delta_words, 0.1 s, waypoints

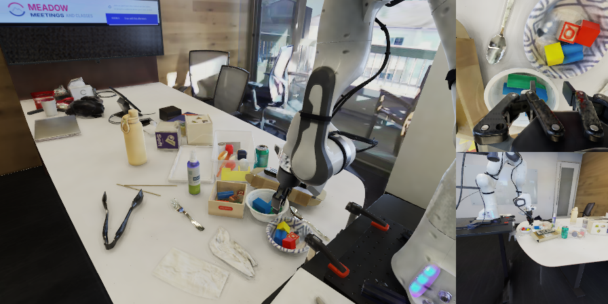R 179 551 677, -11 99 11, -55 3 -83, 46. Camera 648, 1 46 89, 100 -2 0

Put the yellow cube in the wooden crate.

R right 16 up 7 near 17 tipnear 2 ccw 7 tipright 2 close 1
